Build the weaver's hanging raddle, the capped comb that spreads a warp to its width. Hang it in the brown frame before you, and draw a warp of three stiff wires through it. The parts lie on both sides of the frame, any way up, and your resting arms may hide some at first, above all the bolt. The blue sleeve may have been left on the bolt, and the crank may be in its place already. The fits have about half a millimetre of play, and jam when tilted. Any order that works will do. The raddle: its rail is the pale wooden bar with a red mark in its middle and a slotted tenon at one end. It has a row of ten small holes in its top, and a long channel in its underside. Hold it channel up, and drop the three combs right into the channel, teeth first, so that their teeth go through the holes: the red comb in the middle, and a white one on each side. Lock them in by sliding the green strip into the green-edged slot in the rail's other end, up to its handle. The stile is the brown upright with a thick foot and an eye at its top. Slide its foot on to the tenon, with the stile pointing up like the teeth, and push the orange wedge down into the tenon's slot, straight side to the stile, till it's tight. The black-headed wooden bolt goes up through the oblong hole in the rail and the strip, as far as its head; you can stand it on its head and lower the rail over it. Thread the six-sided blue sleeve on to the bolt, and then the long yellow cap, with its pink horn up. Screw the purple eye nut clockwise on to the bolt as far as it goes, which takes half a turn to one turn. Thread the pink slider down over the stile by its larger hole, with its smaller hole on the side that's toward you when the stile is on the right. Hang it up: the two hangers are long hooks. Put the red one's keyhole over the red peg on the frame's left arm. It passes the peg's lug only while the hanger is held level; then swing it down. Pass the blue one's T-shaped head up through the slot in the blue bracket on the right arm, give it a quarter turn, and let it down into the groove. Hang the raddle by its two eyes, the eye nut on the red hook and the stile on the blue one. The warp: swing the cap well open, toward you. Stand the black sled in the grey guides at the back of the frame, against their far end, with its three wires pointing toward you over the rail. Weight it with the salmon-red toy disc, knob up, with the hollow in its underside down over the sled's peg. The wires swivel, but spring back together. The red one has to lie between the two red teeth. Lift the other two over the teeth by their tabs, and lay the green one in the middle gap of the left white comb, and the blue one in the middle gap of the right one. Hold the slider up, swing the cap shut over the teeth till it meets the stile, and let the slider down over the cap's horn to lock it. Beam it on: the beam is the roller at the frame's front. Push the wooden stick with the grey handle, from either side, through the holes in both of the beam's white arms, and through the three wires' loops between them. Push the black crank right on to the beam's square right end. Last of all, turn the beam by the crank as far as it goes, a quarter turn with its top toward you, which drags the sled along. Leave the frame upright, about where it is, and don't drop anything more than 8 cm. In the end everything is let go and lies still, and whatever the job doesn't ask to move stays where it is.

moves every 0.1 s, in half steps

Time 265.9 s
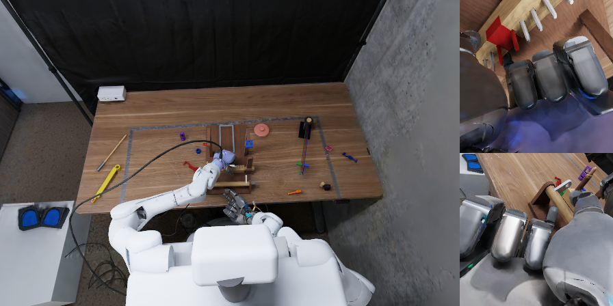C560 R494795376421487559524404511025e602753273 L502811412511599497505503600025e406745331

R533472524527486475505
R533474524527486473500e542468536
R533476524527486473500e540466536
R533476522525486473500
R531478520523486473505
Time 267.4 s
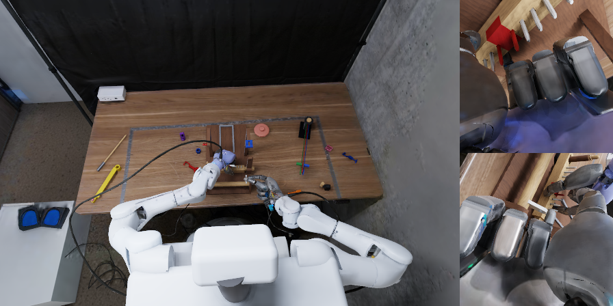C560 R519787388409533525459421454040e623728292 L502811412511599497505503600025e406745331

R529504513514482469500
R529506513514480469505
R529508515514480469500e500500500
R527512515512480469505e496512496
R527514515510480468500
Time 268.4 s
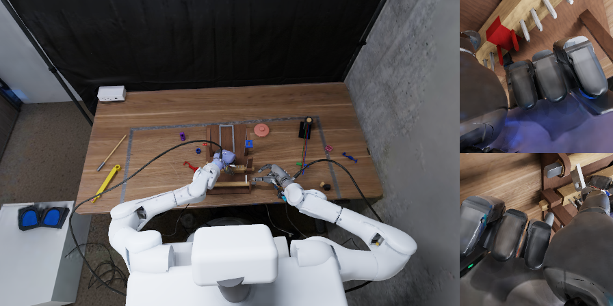C560 R531794395434575503454463419050e624721300 L502811412511599497505503600025e406745331

R513522523511470477500
R509522526513470481500e496512508
R505522528513468485500e494522502
R501522530515468487500
R500518536517468489500
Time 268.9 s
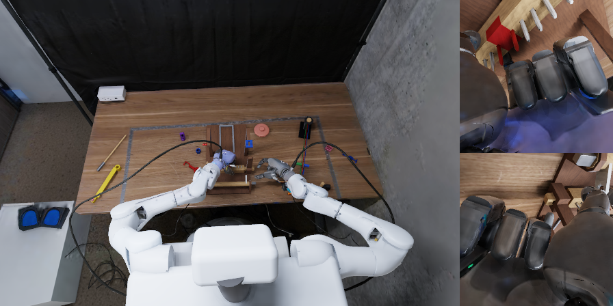C560 R532799402448585496476481405050e624722303 L502811412511599497505503600025e406745331

R494516534516472495500
R496514532516476497500e486536503
R497512524512480499500e486536499
R499506522510486500500
R499502522510490500500
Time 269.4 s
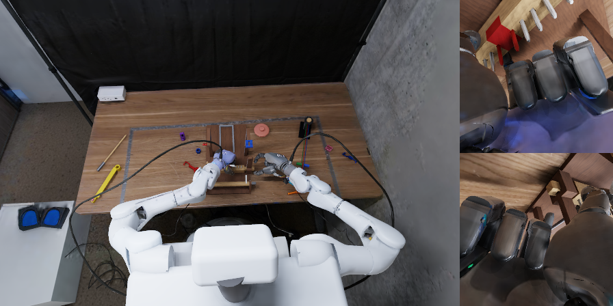C560 R530800409450587497494494400050e621728305 L502811412511599497505503600025e406745331

R495504516508492500500
R495504514506492500500
R495504514506492500500
R495502516508492500500e488524503
R496504510506494500500e488522499
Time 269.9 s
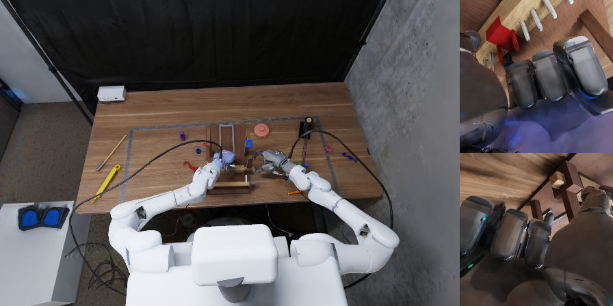C560 R529801412450587499502500400050e619732306 L502811412511599497505503600025e406745331

R500502504
hold
hold
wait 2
R492514502
R484526501
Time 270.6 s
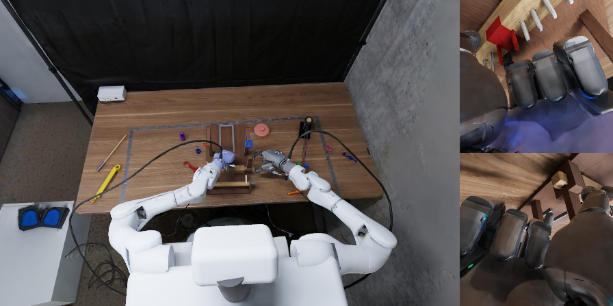C560 R528803413450587500502501400050e618734306 L502811412511599497505503600025e406745331

R486522497
R490518500
R492518504
R490520500
R492516500
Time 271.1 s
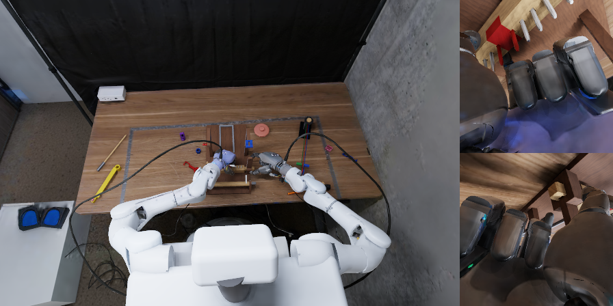C560 R526807413450587500502501400050e615738307 L502811412511599497505503600025e406745331

R492514500
R492514500498500500500
R492512500
R492506502498500500490
R494502502500500500490
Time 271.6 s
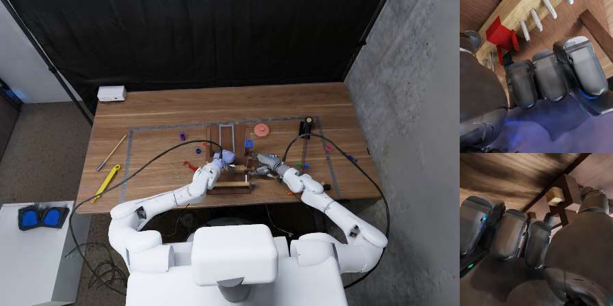C560 R524809413450586499502500400048e614740307 L502811412511599497505503600025e406745331

hold
hold
hold
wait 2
R500500500500500500460
R500500500500500500460
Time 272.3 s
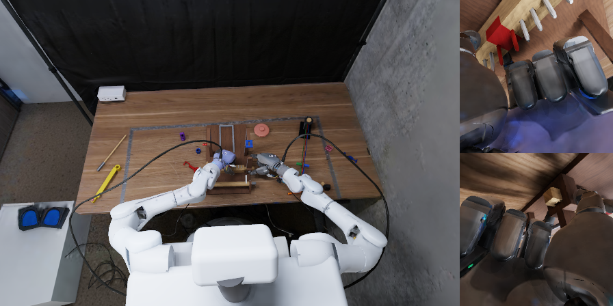C560 R523810413450586499503500400034e613740308 L502811412511599497504503600025e406745331

R502500502500500500469
R502500502500500500469
R502500502500500500469
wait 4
R496500500
R492500500
